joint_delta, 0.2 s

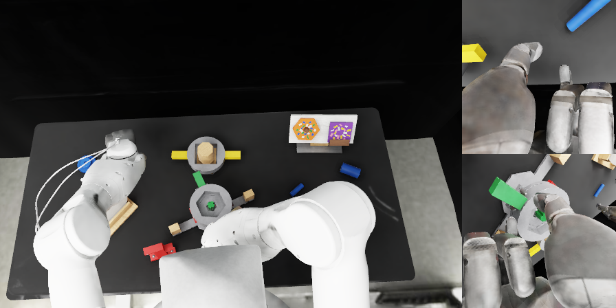R joints 145 4 -54 121 50 -52 -27, 344 -26 145, 3 37 -93, -32 88 35, 35, tips -58 -69 199, -52 -113 198, -30 -76 98, -10 -80 91, 9 -86 81. L joints 102 -13 -61 49 -31 -7 -23, 641 230 59, 5 -2 -100, 85 53 3, 35, tips -48 74 194, -46 118 194, -25 80 97, -5 82 92, 13 87 82. Camera 69 -34 1240, 41 -3 -91, -10 -99 -2

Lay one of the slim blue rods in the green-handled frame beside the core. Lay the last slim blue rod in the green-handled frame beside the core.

R500500500500500500500503t500499500i500501500m500500500 L485505489476560519437502t500500500i500499500
